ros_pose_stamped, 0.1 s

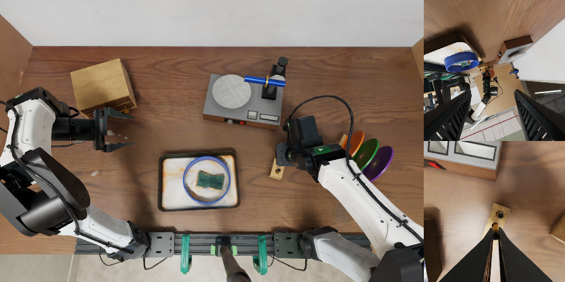R 277 -198 79, 35 -1 -94, 1 -100 1, 10. L 306 269 190, 19 -84 -51, 94 0 35, 69. Camera 64 35 786, 34 0 -94, 0 -100 0
right_pose: {position: {x: 0.2772, y: -0.1984, z: 0.0790}, orientation: {x: 0.984, y: 0.005, z: 0.176, w: 0.006}}
right_gripper: {position: 0.0098}
left_pose: {position: {x: 0.3064, y: 0.2690, z: 0.1901}, orientation: {x: 0.673, y: 0.549, z: -0.223, w: 0.444}}
left_gripper: {position: 0.0687}

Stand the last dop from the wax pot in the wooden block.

right_pose: {position: {x: 0.2761, y: -0.1967, z: 0.0742}, orientation: {x: 0.986, y: 0.005, z: 0.165, w: 0.007}}
right_gripper: {position: 0.0000}
left_pose: {position: {x: 0.3065, y: 0.2689, z: 0.1900}, orientation: {x: 0.673, y: 0.548, z: -0.223, w: 0.444}}
left_gripper: {position: 0.0696}
